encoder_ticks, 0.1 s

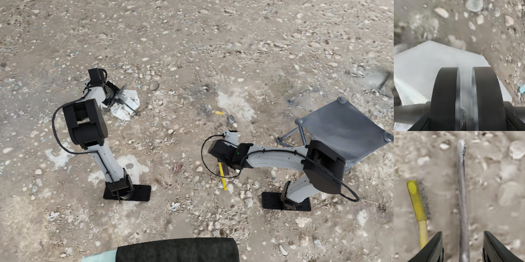R joints 67 90 49 -30 31 58, 203 -86 59, 58 5 -81, 6 -100 -2, 33. L joints 19 111 77 -19 2 -39, 470 501 88, 58 18 -79, 72 -57 40, 49. Camera -180 25 936, 48 3 -88, 6 -100 0
2809,3076,2601,1709,2399,2712,33,2266,3308,2921,1835,2065,1605,49

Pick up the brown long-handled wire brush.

2795,3128,2566,1794,2387,2679,33,2266,3319,2910,1841,2064,1601,7
